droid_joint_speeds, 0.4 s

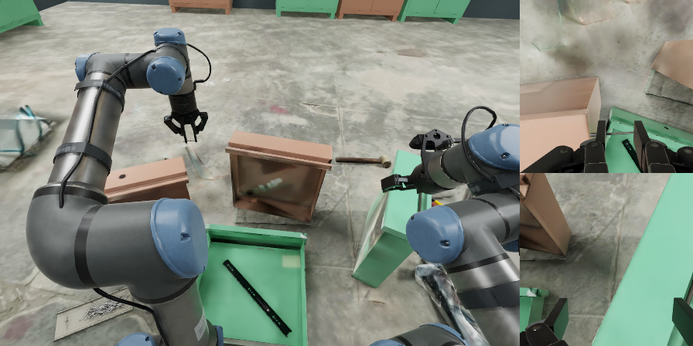R joints -73 -54 -112 -77 81 14, 371 -369 432, 48 -2 -88, -1 -100 2, 87. L joints -81 -101 -64 -104 90 -7, 576 256 427, -1 0 -100, 27 -96 0, 26. Camera -77 26 927, 71 -1 -71, 2 -100 3

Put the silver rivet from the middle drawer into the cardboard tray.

[0.00, 0.00, 0.00, 0.00, 0.00, 0.00, 0.00, 0.98, 0.61, -0.68, 0.06, 0.00, -0.27, 1.00]
